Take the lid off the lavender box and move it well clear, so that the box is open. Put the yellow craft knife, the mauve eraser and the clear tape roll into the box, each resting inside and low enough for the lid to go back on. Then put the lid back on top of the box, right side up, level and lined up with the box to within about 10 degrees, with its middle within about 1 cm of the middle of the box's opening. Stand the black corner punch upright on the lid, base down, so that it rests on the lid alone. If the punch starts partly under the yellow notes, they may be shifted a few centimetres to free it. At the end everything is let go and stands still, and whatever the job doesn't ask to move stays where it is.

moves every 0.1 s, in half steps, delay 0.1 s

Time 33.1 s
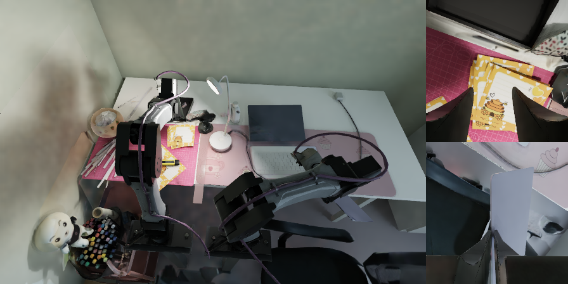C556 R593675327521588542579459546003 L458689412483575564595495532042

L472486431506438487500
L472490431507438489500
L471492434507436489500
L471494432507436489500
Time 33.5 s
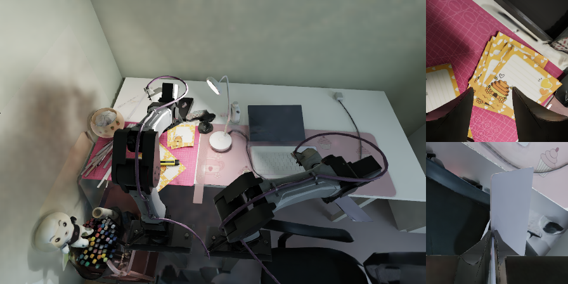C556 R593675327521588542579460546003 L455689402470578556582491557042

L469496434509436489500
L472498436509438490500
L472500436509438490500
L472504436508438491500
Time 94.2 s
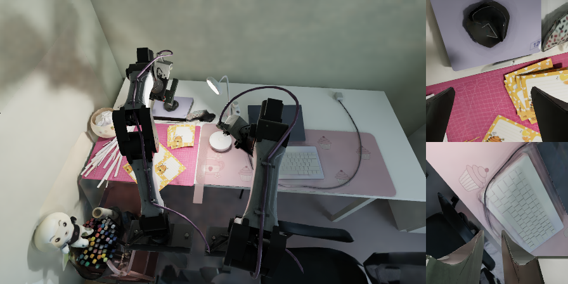C556 R536664355486589544555470578019 L449677427515583554595503470084

L496474476
L495474480
L496474482504504501500
L496474482504502501500
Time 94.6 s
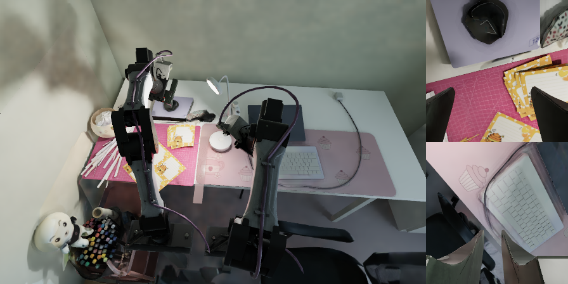C556 R536664355486589544555470578019 L449677426515583554595503469084

L497472484506502500500
L495474487506502500500
L498480494
L499494498
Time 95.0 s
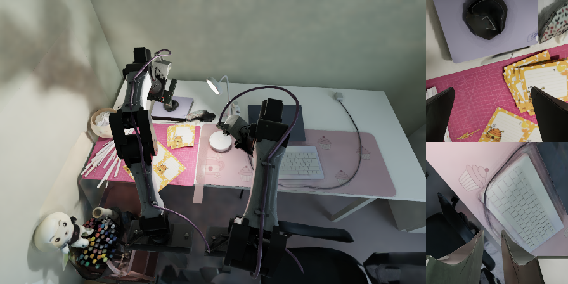C556 R536664355486589544555470578019 L448674424515582555595503469084

L500504500
L501506502
L499502504
hold
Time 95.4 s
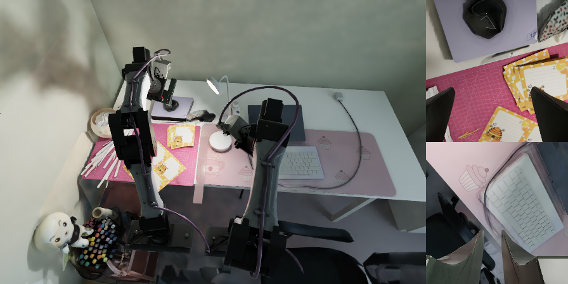C556 R536664355486589544555470578019 L448673423516582555595503468084

hold
hold
hold
hold
hold
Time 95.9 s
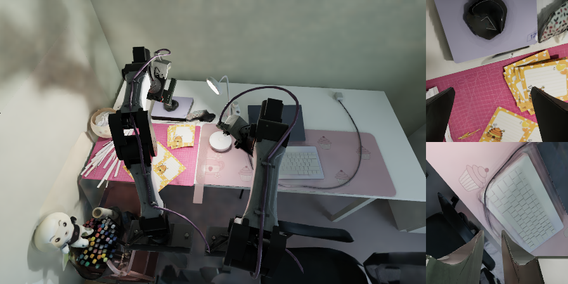C556 R536664355486589544555470578019 L448673424516582556595503468084

hold
hold
hold
hold
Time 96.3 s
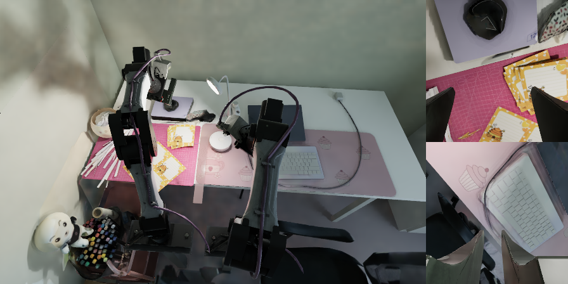C556 R536664355486589544555470578019 L448673424516582556595503468084

hold
hold
hold
hold
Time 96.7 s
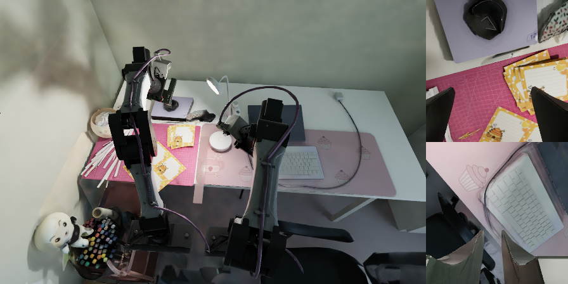C556 R536664355486589544555470578019 L448673424516582556595503468084

done
